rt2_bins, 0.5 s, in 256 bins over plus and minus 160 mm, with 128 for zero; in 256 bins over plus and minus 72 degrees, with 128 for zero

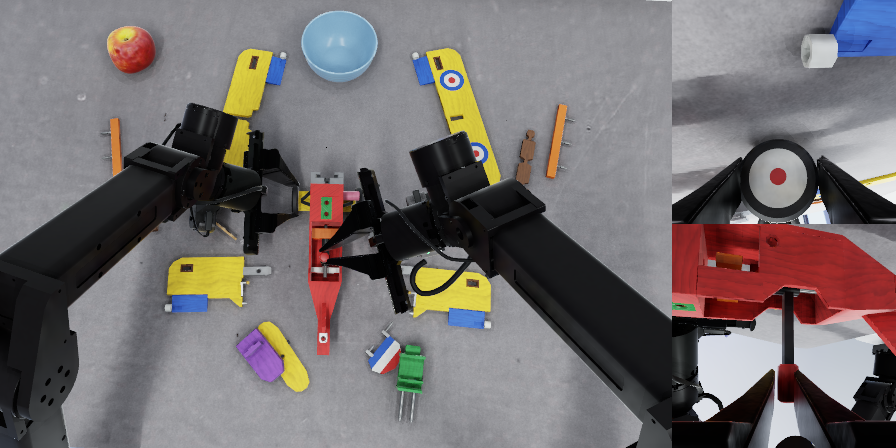R 322 1 128, -12 84 -54, -95 -26 -18, 12. L 435 58 24, 13 -64 -76, 98 -1 18, 44. Camera 145 -8 766, 32 0 -95, 1 -100 0

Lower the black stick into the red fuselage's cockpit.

0 129 128 122 128 128 128 255 128 128 128 128 128 128 167
